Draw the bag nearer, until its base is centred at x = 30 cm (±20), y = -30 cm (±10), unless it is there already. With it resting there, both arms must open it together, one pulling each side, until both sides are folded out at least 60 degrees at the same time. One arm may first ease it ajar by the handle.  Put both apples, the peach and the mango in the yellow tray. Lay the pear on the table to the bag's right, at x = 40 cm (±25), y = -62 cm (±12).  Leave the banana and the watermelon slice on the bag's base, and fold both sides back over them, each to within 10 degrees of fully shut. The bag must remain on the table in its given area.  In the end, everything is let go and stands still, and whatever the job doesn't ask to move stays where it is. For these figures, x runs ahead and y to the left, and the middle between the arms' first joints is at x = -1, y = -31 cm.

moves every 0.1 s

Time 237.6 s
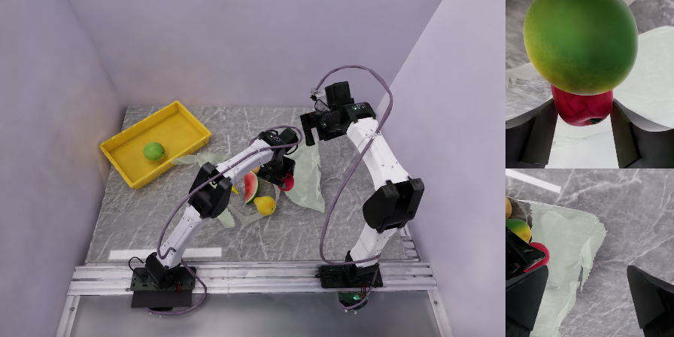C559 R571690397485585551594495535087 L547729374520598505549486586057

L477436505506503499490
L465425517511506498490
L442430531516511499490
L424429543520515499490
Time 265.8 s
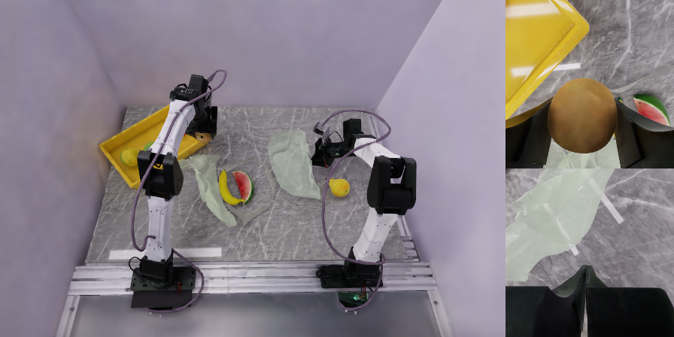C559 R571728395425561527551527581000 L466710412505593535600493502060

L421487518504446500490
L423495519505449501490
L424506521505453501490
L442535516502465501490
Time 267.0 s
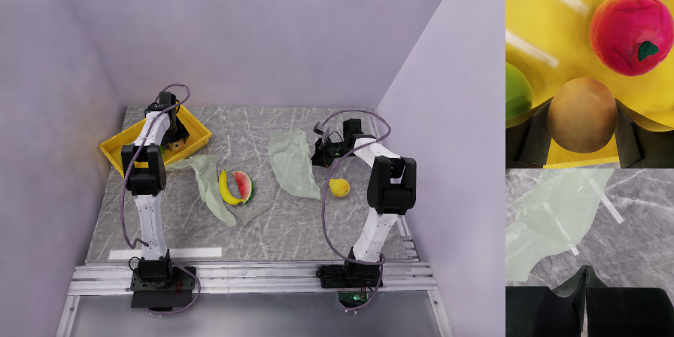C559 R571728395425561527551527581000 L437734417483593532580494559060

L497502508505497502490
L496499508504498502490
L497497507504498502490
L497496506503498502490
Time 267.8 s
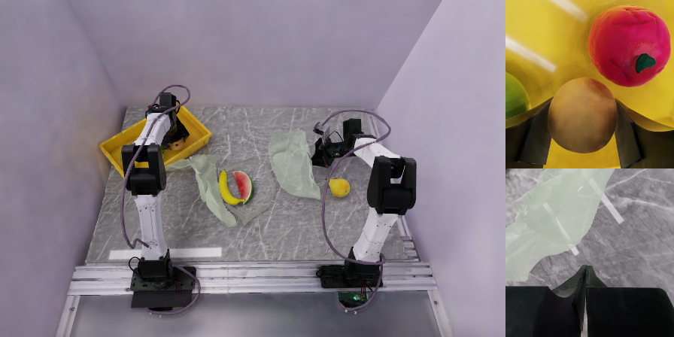C559 R571728395425561527551527581000 L436734420481592536579493560060

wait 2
L500498499
L500497500
L500497500
L500497500
L500497500
L500497500
L500497500
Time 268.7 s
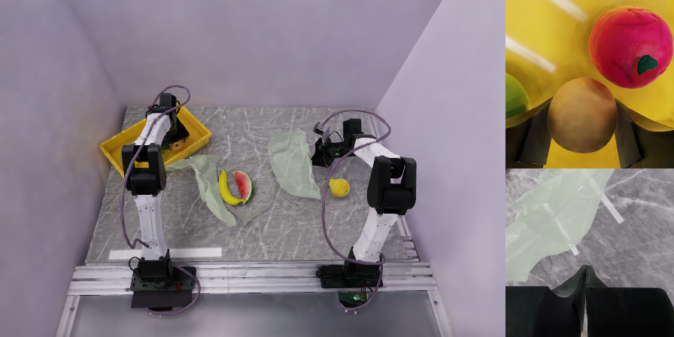C559 R571728395425561527551527581000 L436735419481592535579493561060

L500497500500500500520
L500497500500500500520
L500498500500500500518
hold
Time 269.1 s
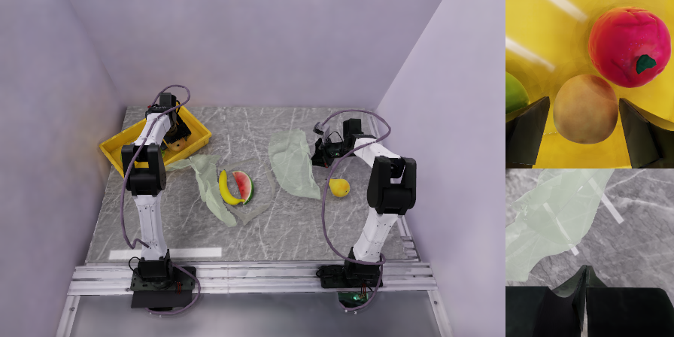C559 R571728395426561527551527581000 L436734420481591536579493561079

hold
hold
hold
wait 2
L500490500
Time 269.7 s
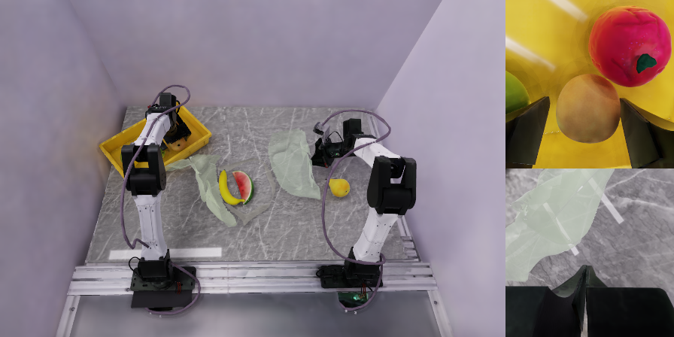C559 R571728395426561527551527581000 L436734419481591536579493561079

L500481500
L501456497
L502435494501502500500
L510427470504514500486
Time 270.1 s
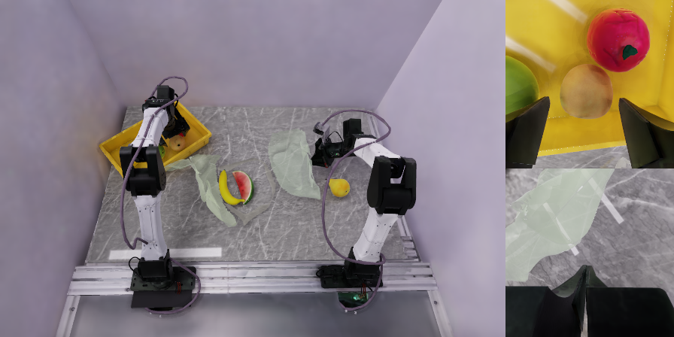C559 R571728395426561527551527581000 L436726419481591536579493561079

L519430446505527500486
L527443423505538500475
L533451424508545499485
L535469430510549499475
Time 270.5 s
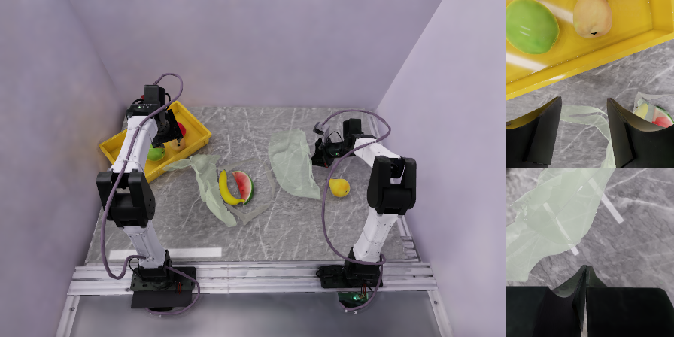C559 R571728395426561527551527581000 L441700395492588547593489535050

L537486430510551500485
L538508428513553502473
L539520428517553503483
L539530429520553503475
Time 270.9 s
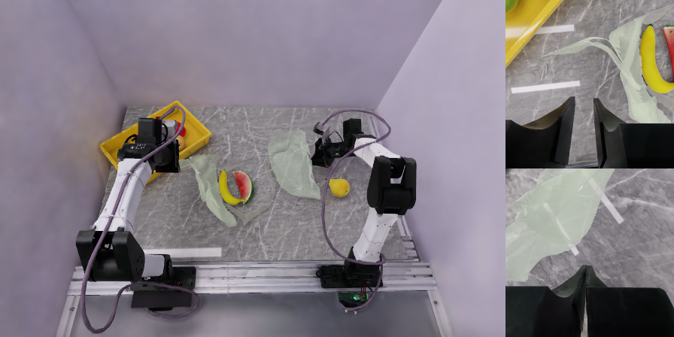C559 R571728395426561527551527581000 L451700367514583554599490490020

L539532434523553503486
L540541457520545502483
L542551475516537502493
L536547499510525501500
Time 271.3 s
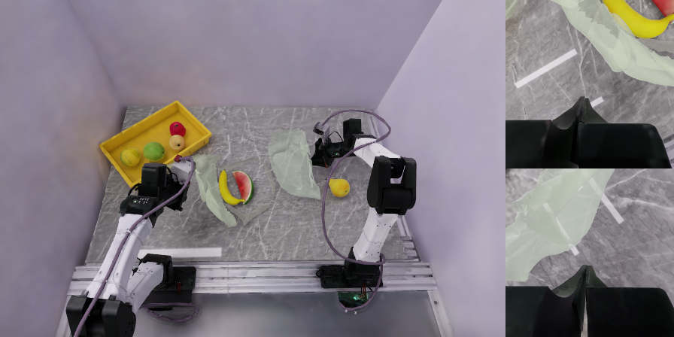C559 R571728395426561527551527581000 L459709349532574560589498454000

L528540511506516499500
L517520518506508498500
L511510517505505498500
L509504511504504498500
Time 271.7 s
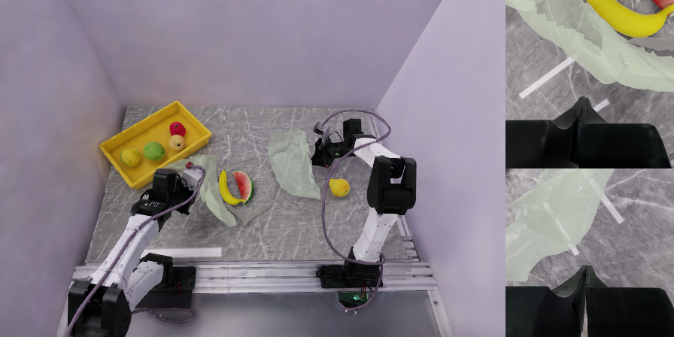C559 R571728395426561527551527581000 L464718350538572559584501445000

L507506507502504498500
L506508504500504499500
L506509502499504499500
L505509501498504499500
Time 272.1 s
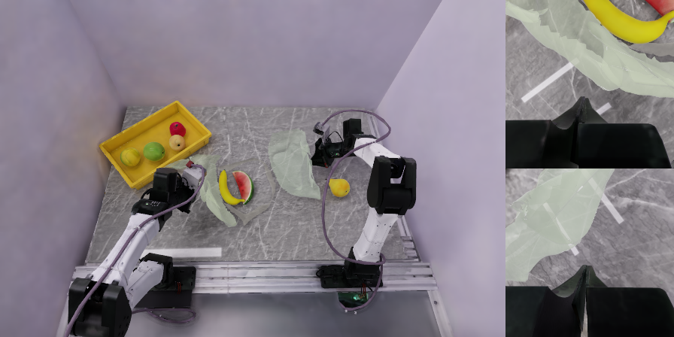C559 R571728395426561527551527581000 L465719352539571559583501444000

L505507500499503499500
L504503500
L502500500
hold
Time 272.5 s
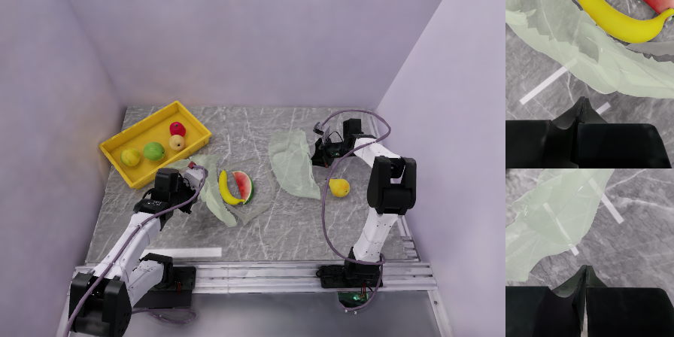C559 R571728395426561527551527581000 L466720352541571558582500442000

hold
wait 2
R492500500500498500500
R484500500500496500500
R474489499500495500500
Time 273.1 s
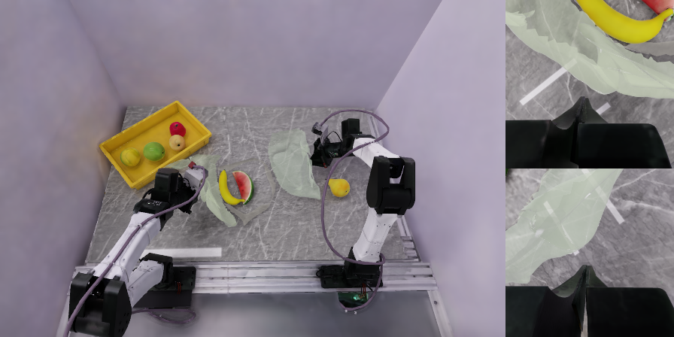C559 R568727395425561525550527583000 L466720352541571558581500442000

R468478498500495500500
R469467495 L505495502
R472459492 L510491504
R471454489500502500500 L520485508500500499500
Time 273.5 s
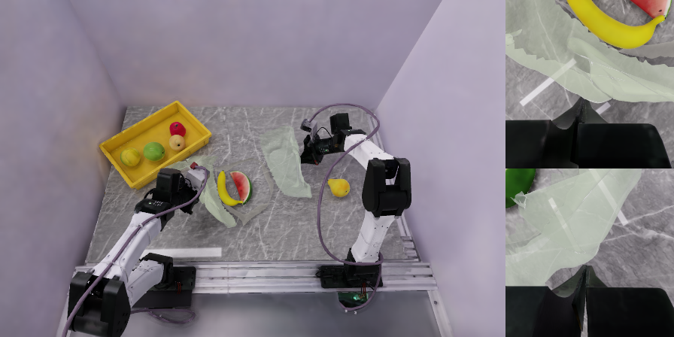C559 R558720394423561521545527585000 L469720351542571556580500440000

R468454489501502500500 L525478513502498498500
R463463487504500500500 L528473516504497497500
R459471486507497500500 L529473517505495497500
R458480487510496501500 L530475520506494496500
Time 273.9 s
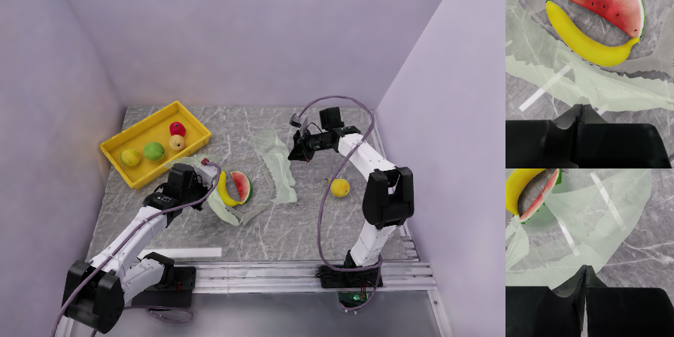C559 R545708389422560520541523588000 L478716353545570555578500437000

R457487488512496501500 L532476523507494495500
R459495490512496501500 L535480525509493494500
R460499493513497501500 L538483526510493493500
R464503497513498501500 L539487527511493492500
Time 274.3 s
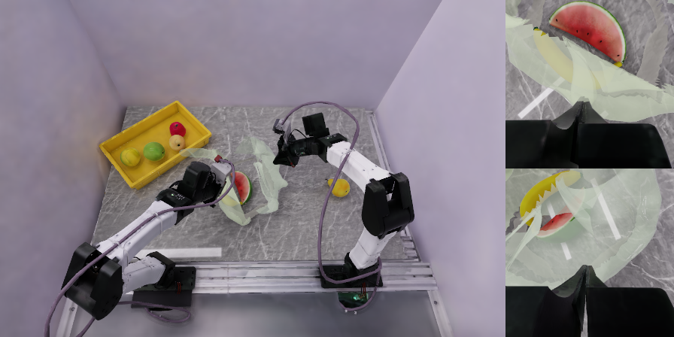C559 R533707383420558519534516593000 L487714355547567557578500437000

R468505498512499502500 L537488528512493491500
R474504502512499502500 L531489528512493491500
R479503504511500502500 L527490525511493492500
R483502505510501502500 L522493522509494493500
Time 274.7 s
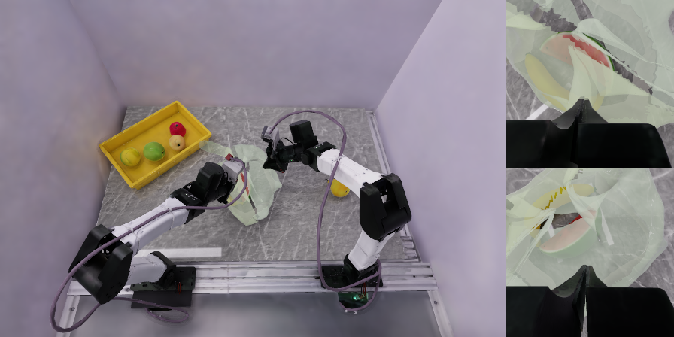C559 R523710380419555520528508596000 L498715361550560563578500438000

R485504504509501502500 L518497517507494494500
R490503505507501502500 L511499513505495495500
R494502504505501501500 L506499509503495497500
R496503501 L503500506502496498500
